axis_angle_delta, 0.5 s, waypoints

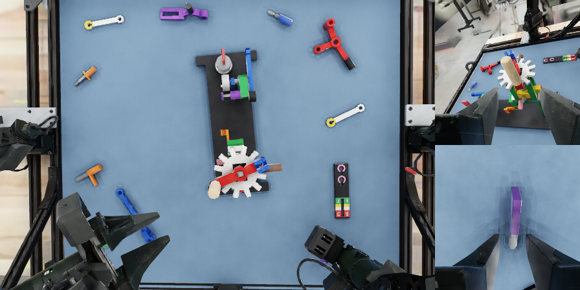R -259 -259 22, -5 3 -100, 52 85 0, 24. L -123 101 317, 41 -82 -41, -89 -26 -38, 38. Camera 4 2 697, -2 3 -100, 0 -100 -3

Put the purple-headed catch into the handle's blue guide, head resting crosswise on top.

right position: 0.0 0.0 -0.5; rotation: 0.74 -0.03 -0.68 0.1; gripper: 2.3
left position: 0.0 0.0 0.0; rotation: 0.97 -0.21 -0.11 0.1; gripper: 3.9
